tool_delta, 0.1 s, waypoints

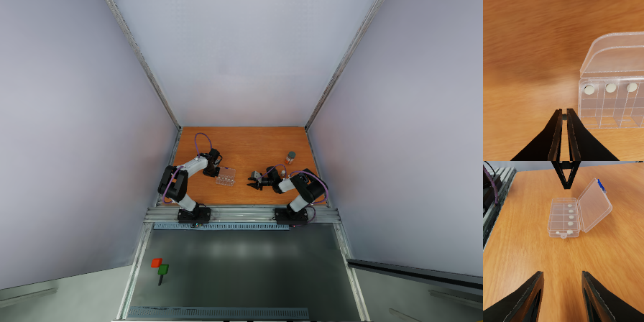R 51 907 364, -90 42 15, 17 2 98, 36. L -197 914 418, 1 100 6, 98 0 -21, 5. Camera 967, 0 86 50, 100 0 0

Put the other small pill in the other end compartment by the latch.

R499500501 L484520501499498497496
